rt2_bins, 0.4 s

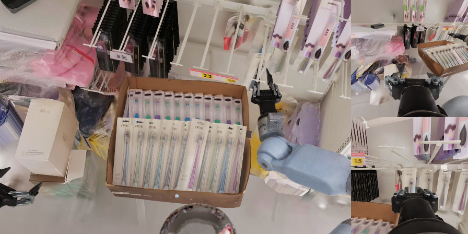R 699 -207 713, 99 8 -8, 8 -100 1, 28. L 291 461 767, 74 -30 -60, -36 -93 2, 103. Camera -87 27 1950, 44 3 -90, 6 -100 0

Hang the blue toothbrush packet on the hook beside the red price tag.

0 89 122 131 128 128 128 185 128 128 128 128 128 128 0
